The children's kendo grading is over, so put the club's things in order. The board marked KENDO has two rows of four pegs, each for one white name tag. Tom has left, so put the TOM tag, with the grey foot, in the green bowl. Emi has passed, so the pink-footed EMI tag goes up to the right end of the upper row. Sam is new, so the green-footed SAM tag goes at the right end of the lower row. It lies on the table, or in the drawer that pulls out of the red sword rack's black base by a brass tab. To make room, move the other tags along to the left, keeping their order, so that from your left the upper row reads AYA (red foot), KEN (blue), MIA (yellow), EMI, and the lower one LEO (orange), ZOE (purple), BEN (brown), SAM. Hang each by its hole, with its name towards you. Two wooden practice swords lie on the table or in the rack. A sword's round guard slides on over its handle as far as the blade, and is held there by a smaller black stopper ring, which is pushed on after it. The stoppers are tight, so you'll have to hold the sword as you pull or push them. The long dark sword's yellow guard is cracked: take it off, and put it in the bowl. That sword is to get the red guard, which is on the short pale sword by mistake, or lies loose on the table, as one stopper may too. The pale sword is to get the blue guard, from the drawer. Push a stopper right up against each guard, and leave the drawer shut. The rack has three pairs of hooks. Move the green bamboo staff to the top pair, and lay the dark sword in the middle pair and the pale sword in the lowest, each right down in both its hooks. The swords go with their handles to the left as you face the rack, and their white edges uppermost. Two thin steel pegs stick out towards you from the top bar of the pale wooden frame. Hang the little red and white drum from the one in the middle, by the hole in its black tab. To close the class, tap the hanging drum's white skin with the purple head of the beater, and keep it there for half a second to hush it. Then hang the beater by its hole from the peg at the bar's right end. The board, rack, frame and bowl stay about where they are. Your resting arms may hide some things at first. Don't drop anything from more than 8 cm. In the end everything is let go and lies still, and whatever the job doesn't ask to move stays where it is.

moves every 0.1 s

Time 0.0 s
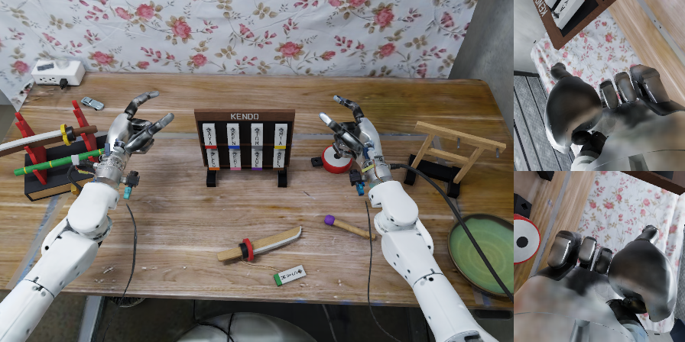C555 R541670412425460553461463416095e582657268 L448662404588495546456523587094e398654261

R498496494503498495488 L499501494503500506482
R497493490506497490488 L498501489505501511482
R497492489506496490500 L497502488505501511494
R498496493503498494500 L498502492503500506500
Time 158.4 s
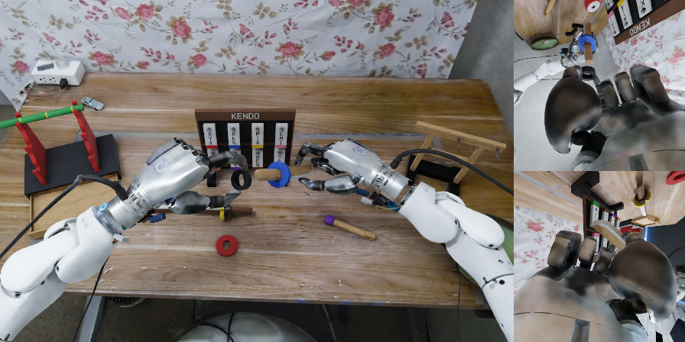C555 R524673370411545502522548415024e601646261 L492643345574558533526430567032e388649239

L504503504499499500490
L504503503
L504503503499498499490
L504503504
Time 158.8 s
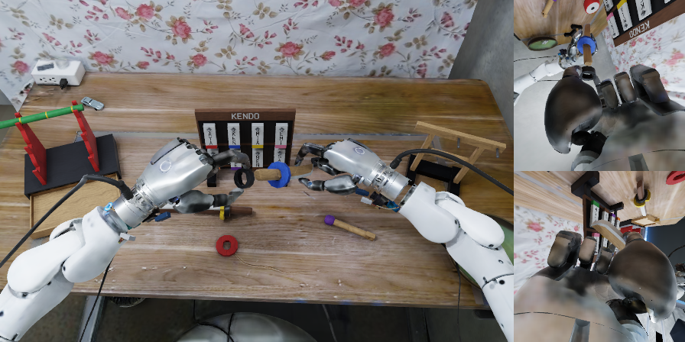C555 R524673370411545502522548415024e601646261 L494644346574558534524431568032e390650240

L504502503
L504502504499499499490
L504503505499498499490
L504503504
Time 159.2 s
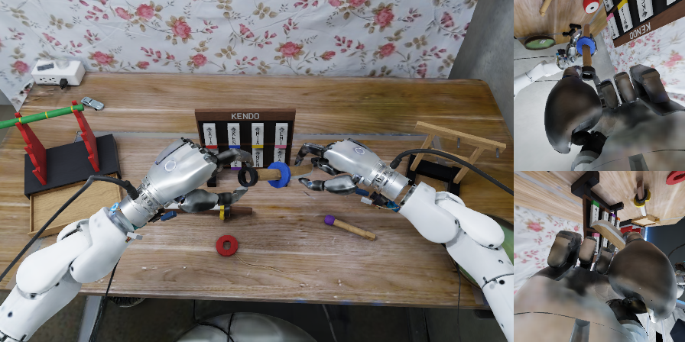C555 R524673370411545502522548415024e601646261 L495645348574558535522431569032e391652240

L504503503499498499490
L504503505
L505503503
L504504503
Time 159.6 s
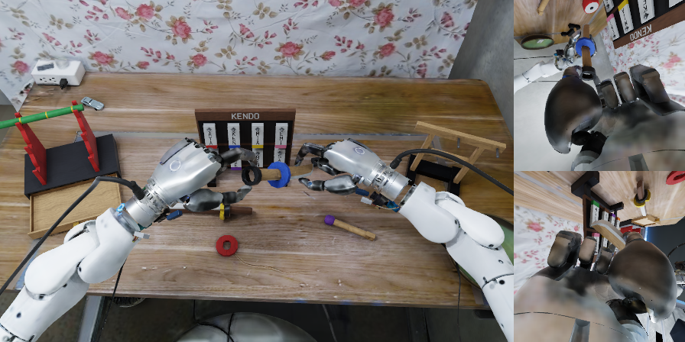C555 R524673370411545502522548415024e601646261 L497646349574557535520431569032e393653241

L504504504499499499490
L503504503
L503503502
L502502502
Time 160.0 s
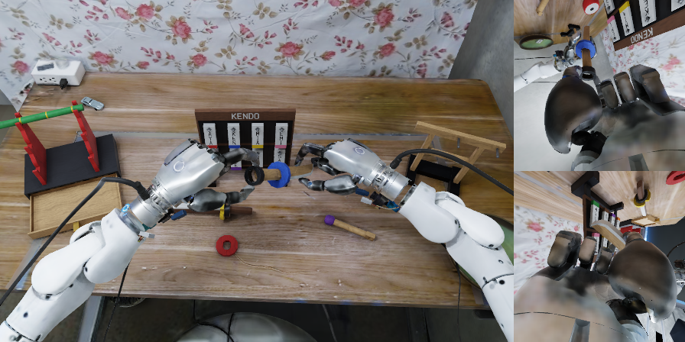C555 R524673370411545502522548415024e601646261 L498647350574557535519431570032e395654241

L502502503
L502502503
L503503502
L503503502
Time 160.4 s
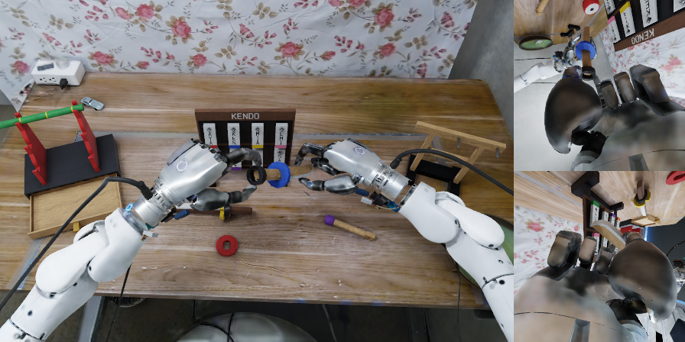C555 R524673370411545502522548415024e601646261 L499649351574557535519431570032e395655242

L503503503
L503503503
L504504503
L504506503
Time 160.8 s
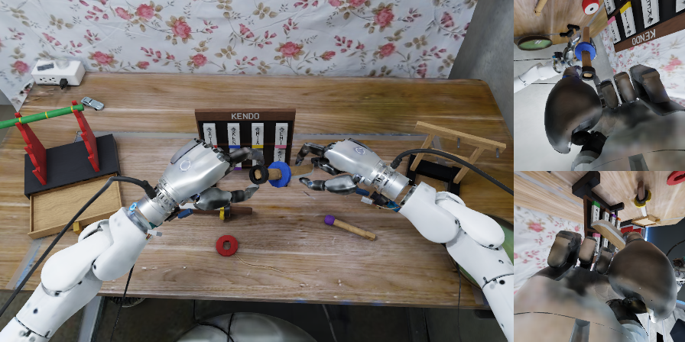C555 R524673371411545503522548415024e601646261 L500650352574557536519431570032e396656243

L503505503
L502503501
hold
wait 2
L505506504
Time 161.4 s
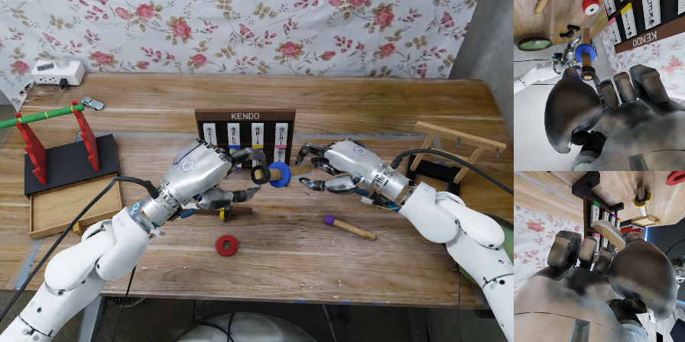C555 R524673370411545502522548415024e601646261 L501651353574557536519431570032e397656244

L510512508
L512515510
L512513509
L509508506
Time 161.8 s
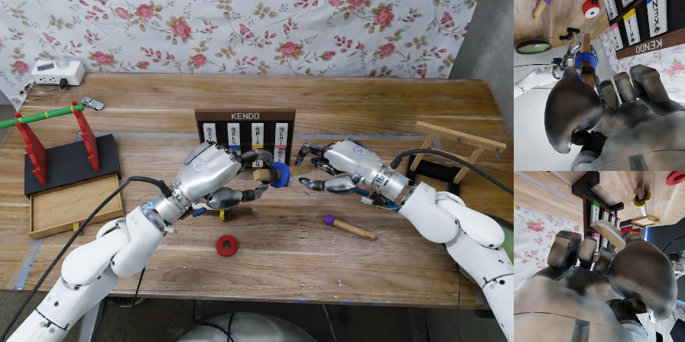C555 R524673370411545502522548415024e601646261 L505656357574557536519431570032e401658247

L507506504
L507506504
L507507504
L505505503
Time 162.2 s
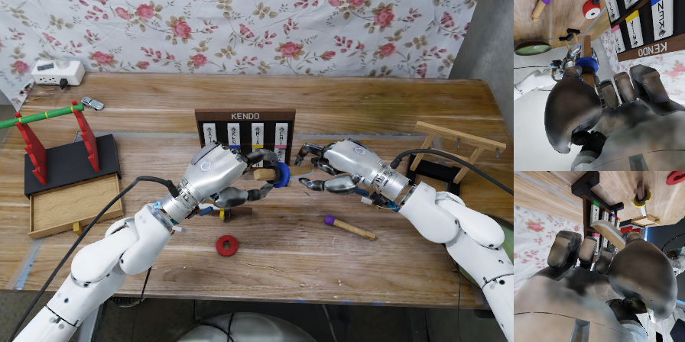C555 R524673370411545502522548415024e601646261 L507658358574557536519431570032e403659249

L504505503
L504505503
L505505503
L505506503
